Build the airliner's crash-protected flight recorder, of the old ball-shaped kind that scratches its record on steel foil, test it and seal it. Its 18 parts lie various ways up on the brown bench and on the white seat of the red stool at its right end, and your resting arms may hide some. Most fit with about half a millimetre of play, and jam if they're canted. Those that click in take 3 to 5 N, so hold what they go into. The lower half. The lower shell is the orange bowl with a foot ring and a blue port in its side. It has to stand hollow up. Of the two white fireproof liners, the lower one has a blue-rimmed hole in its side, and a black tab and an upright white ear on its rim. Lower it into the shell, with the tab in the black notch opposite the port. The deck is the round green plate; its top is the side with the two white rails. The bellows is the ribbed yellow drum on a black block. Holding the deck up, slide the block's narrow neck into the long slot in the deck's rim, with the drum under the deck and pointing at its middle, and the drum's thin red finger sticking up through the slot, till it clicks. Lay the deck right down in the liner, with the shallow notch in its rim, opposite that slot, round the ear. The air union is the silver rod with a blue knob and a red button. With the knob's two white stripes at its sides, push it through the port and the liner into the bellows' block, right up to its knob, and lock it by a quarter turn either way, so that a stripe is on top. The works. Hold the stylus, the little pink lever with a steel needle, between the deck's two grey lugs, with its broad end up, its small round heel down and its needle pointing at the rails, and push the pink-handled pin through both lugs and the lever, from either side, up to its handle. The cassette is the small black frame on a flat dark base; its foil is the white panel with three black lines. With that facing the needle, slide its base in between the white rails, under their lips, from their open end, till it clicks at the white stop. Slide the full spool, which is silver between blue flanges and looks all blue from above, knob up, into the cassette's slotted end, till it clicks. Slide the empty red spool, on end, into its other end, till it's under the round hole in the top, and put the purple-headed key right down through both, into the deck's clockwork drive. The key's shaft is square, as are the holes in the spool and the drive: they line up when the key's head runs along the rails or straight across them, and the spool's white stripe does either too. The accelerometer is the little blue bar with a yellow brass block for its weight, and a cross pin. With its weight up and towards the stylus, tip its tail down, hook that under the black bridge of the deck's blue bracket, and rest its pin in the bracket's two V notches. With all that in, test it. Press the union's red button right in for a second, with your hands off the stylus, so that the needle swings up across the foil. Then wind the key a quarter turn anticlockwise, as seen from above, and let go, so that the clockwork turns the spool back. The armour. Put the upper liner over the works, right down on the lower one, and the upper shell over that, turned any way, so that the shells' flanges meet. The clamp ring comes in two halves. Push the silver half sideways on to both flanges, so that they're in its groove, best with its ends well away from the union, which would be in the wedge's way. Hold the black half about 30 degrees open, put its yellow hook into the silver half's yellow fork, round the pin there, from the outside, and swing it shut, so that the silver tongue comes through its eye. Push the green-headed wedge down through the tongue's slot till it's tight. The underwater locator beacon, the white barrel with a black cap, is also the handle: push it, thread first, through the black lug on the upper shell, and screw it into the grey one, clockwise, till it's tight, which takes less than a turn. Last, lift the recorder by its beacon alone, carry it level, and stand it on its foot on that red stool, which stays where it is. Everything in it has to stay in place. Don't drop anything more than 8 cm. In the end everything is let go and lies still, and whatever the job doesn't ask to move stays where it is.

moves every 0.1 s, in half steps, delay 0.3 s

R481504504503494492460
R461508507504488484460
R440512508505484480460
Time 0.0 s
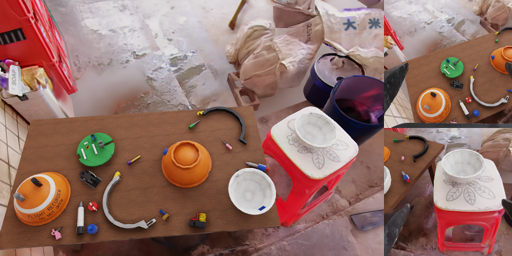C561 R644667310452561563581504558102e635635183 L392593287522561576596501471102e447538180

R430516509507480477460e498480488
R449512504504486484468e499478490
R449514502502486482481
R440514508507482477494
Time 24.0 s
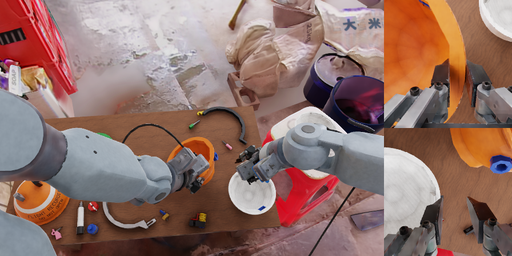C561 R538696325477596518445472578029e634594274 L508702313536588530559503419015e443554280

R510506503483506476500 L496528483514510532490
R506504503492502485500 L502518486508506519490
R502502502495502491500 L499518490504504513490e492538531
R502502498493502491500 L492518499508504515490e483548538
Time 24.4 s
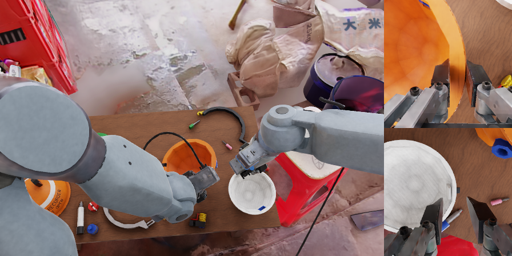C561 R541698324497600505445494583029e623587285 L506707311516591539550527417015e452557284

R500504500495502491500 L497520494506504515490
R500504500497502494500 L501516496504504513490
Re479480507 L498510502503502506490e481538524
Re481478504 L498508502503502506490e475540525
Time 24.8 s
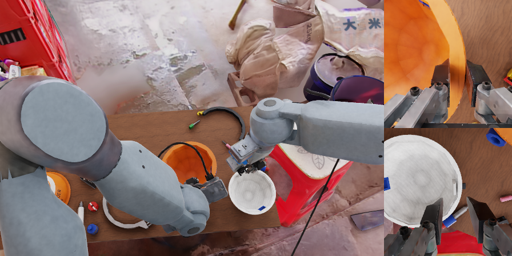C561 R542698325503600501446501584029e618585289 L505711309508591542544535417015e453564290

L496510499505502509490
L498512498505502509490
R496500499 L496512501505502509490e489540523
L496506503503502506490e467548524
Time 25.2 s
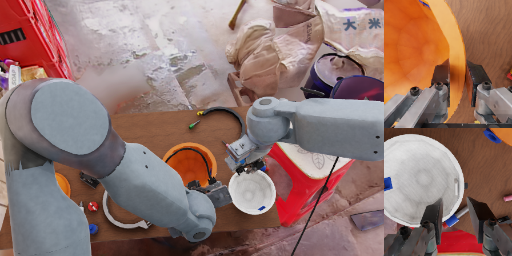C561 R543698324504600500446502584029e615582290 L504713308503590544540539417015e452571294

Re490486501 L500504500
Re490486501
L499498506
L499498506
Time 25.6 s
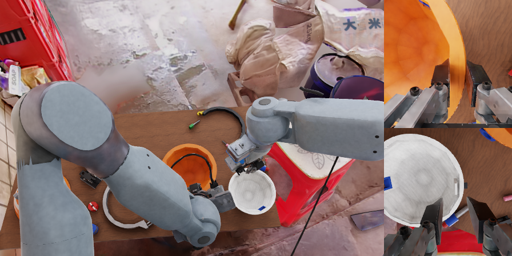C561 R542698324504600500446502584029e614582290 L504714307500589545537542417015e451577297

L499500504
hold
hold
hold
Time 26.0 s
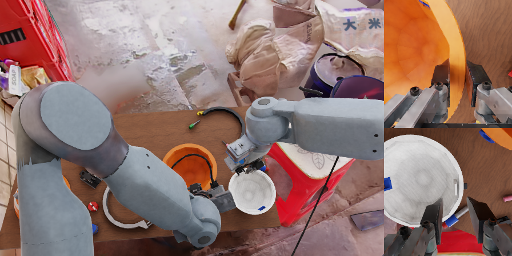C561 R542698324505600500446502584029e614581290 L504714308500589546537542417015e450577297

hold
hold
R500520502500500500488 L500506502
R499538504500502500488 L500510502
R502540500498502500492 L498510502e464544515
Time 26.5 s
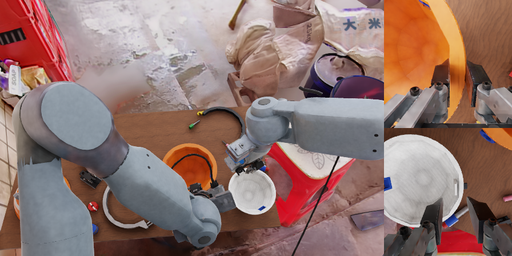C561 R542698324505600500446502584029e613581291 L504714308500589546537543417015e450578298

R504532501 L498506500e451554518
R502526502e484500512 L503508494
R502524502e483494510 L504506497
R504518501 L502504502e475536507
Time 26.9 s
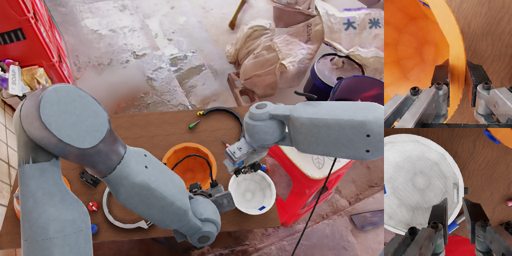C561 R542705325504600500447502585018e612583292 L503716309499589546537543418015e447583299

R504510502 Le469540508
R502510500 L502504496
R500512500 L502502496
R500514498e485494508 L502504496
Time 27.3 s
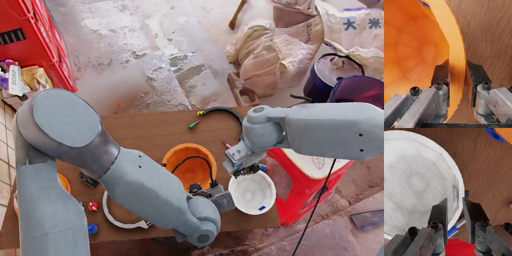C561 R542708325504600500447502585018e610583294 L503717309499589546537543418015e442588301

R502514500e483490508 L501504496e487522504
R504510502 L501504496e485524504
R502506502 L501504496
L501504496
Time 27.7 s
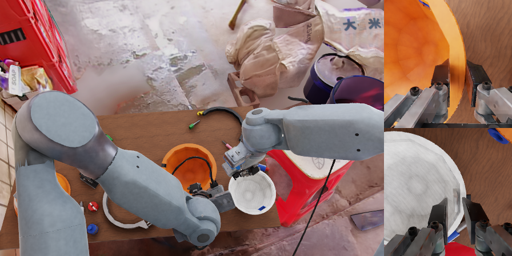C561 R542711325504600500447502584018e609583295 L504717309499589546537543418015e440591301

R502502500500502498481 L501504496
R502502500500502498481 L501502496
R500502500500500500491 L501502496
L501502496
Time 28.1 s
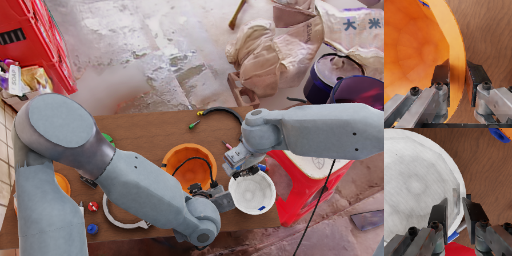C561 R542711325505600500447502585009e608582295 L504717309500589546537543418015e439592301

L499502496
L498502498
L500502498
hold
hold
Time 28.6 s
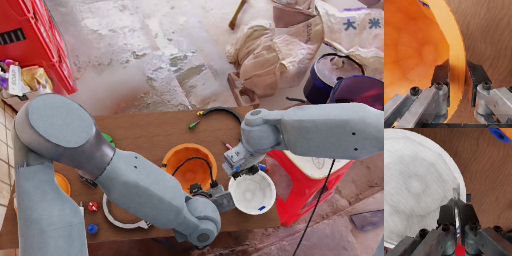C561 R542711325505600500447502585004e607582295 L504717309500589546537543418015e439593301

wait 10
L500500500500500500519
L500500500500500500519
L500500502500500500516
L499498504502500500505
R498474500 L499476494
R496450499500498500496 L498454482
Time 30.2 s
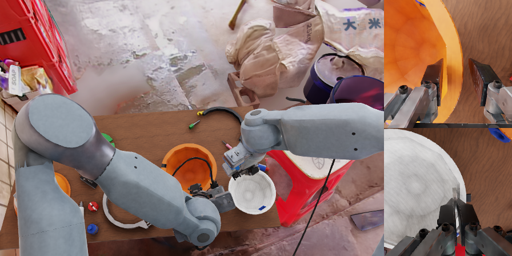C561 R542711325505600500447502585004e608582295 L504717309500589545537542417032e439592301

R477422507502488500496e487448478 L482436486500500498500
R461408509502478502496e476442481 L462430495501502496500
R452420512502474500496 L446446515499500494507e429422442
R452438514502476500496 L440468529499500494507e435424437
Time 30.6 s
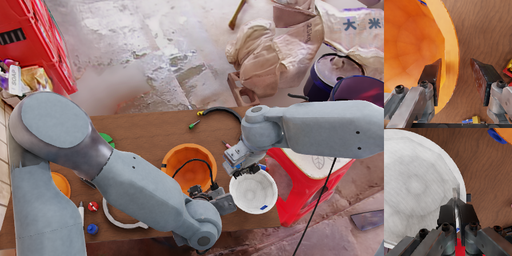C561 R541704324505600499444504583004e606578294 L502711305500590545537541417033e435587298

R452446510502476500496 L428474541501498496505
R470464510502486500496 L455484524
R463478509502486500496 L456488525498498498500e488446456
R449482507502480500496 L446488529497500494500e481434441
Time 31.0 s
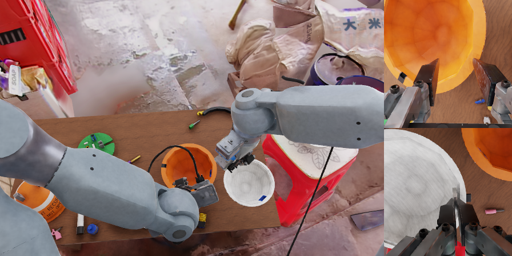C561 R532691325505600500430504571004e601571293 L491703309505591542538537416039e423575288

R436480508502476500496 L423480547501496496500
R463486505500486500496 L450486530
R459490507500486500496 L454490528501496496500e495464463
R443490507500478500496 L446492531497500494500e490458450
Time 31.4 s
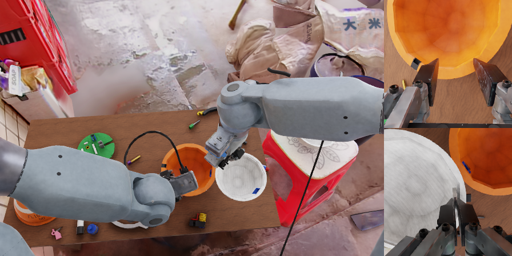C561 R522687327504600501421503562004e594569295 L482702313508592539540533414039e415567278

R429488507502474500496 L424488545497498496500
R457490507502486500496e476514517 L452490532
R457490507502486500496e475518519 L453492532501496496500e491484473
R441488506500482500496 L446494531497498492500e486486468
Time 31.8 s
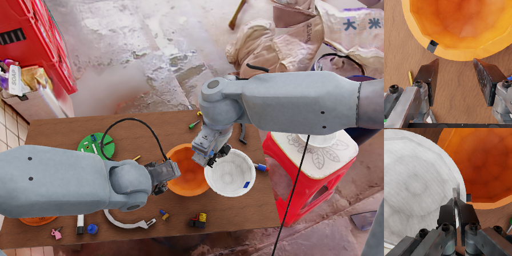C561 R512686328504600501414503550004e586569298 L472701318512593536541528413039e410562269

R425482506500476500496 L424494545497496494500
R453486506502486500496 L450494532
R459494509502488500496e474518515 L452494532501496496500
R446500509500480500496e463528521 L445494533497500492500
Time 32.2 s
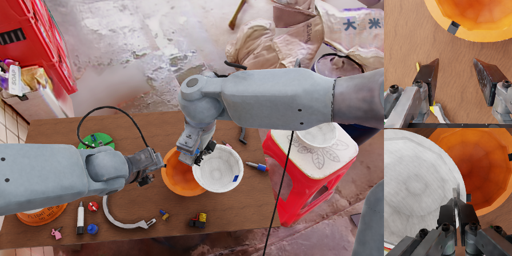C561 R501685328504600502408503539004e579572302 L462701322517593532543523413039e406561263

R429502505500476502496 L426494545495496493500
R457498505500486502496 L452492532
R467510506500488500496 L453494532501498496500
R461524509500484500496 L446496531497500492500
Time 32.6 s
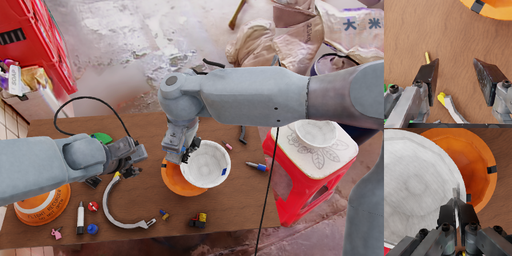C561 R491685330504600503404503527004e571575305 L452701327521594528545517412039e401562259

R451534504500480500496e461544521 L424496545497496494500
R471518504502488500496e482538516 L452496530e499504504
R484522498 L452502530499496496500e501506508
R492532501 L444506529495500493500
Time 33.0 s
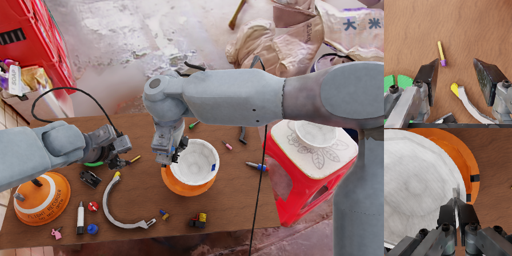C561 R484690332503600503401503515004e564580308 L442700333525593526546512412039e399564258

R492544499500496500496 L424508541497498496500
R496526499e498532512 L452504530
R498520500e503534510 L452508528498496498500
R496524501 L446514529497498494500
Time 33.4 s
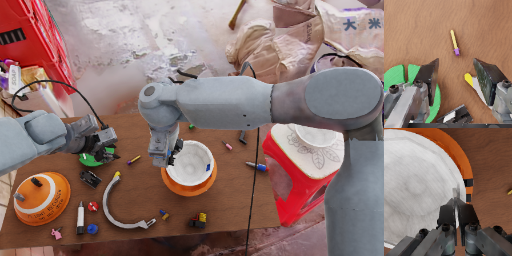C561 R482696331502600503401502513004e562586310 L432701338530593522546507412039e398567260

R501530504 L428516539499498496500
R501516504 L452510526
R502502502e505520505 L458510525500498498500
R499496504e507520505 L461512523499500496500
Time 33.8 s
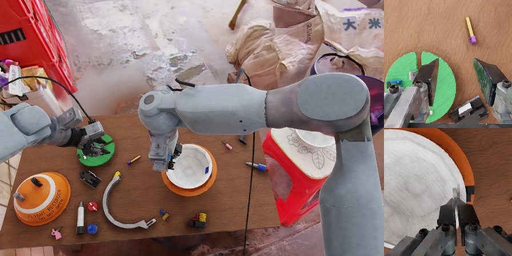C561 R481702331502600503401502512004e562592312 L422704343533592520547502412039e396572263

R498496502 L452514526498498498500
R499494504 L462510525
R501494506 L473506519500498498500
R501496504 L480506514
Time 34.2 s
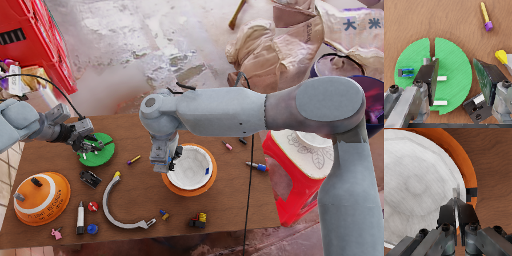C561 R481703331503600503401502512004e563595313 L414706346535592518547500412039e395577266

L480504514
L482504512
Re504514502 L486502512500500498500e507506511
Re504516502 L489502509e507506511
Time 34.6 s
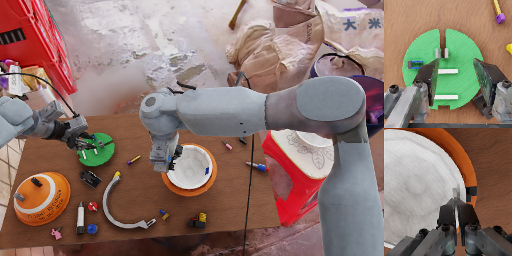C561 R482703331503600503401502512004e563595313 L410708349535592518548499412039e395581269

L483502508
L485502508
L487502508
L493500507
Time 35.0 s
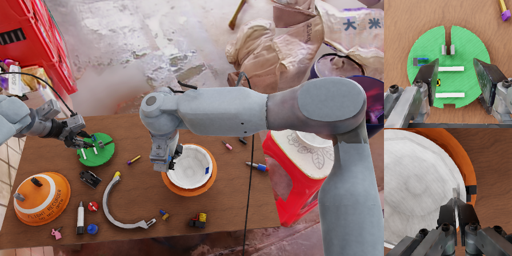C561 R481703331503600503401502512004e564596313 L408709350536592517547498412039e396582271

L497498506
L499498504
L499498504
hold
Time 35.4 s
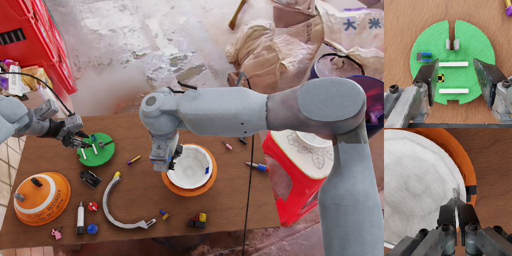C561 R481703331503600503401502512004e564597313 L406709351536592517548498412039e396583271

R500510498
R501516496500496500496
R499518496
R501514496
R501512496
R499512496
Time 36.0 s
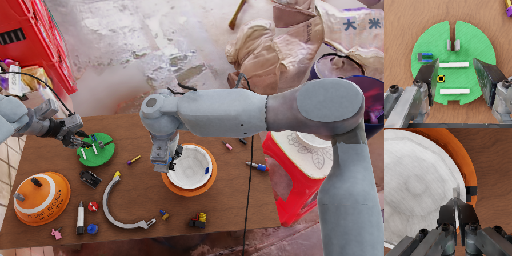C561 R482705331502600504401502511004e564598313 L406709351536592518548498412039e396583271

R499514496
R498514498e498520504
R496514498e498522504
R497510496
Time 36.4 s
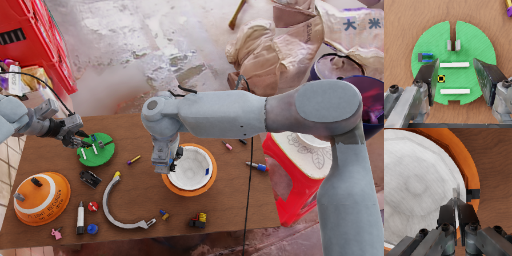C561 R482707331502600504401502511004e564599314 L406709351536592518548498412039e396583271

hold
hold
hold
R500502500500500500514
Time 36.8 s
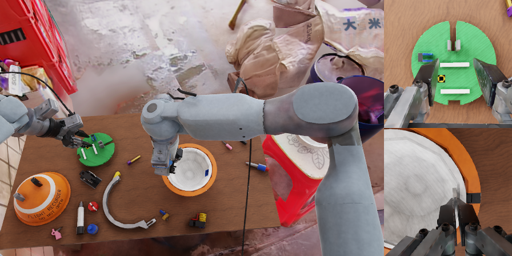C561 R481708331503600504401502510004e564601314 L406709351536592518548498412039e396583271

R498500500500500500512
R500500500500500500509
hold
R500474498
R502450496
R512446473502500500540
